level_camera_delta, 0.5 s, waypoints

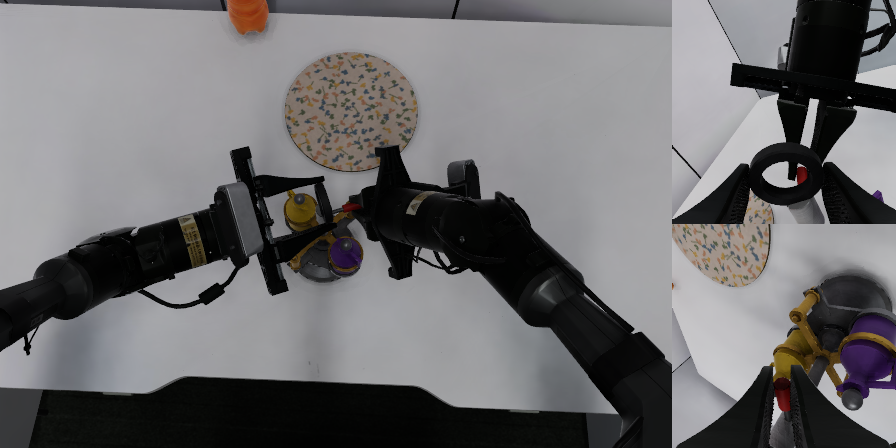R 32 710 256, -46 79 40, 12 51 -85, 9. L -20 673 243, 92 17 34, 26 39 -88, 45. Camera 872, 0 95 31, 100 0 0

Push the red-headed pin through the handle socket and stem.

R512501506501502498491 L499501499500501500455
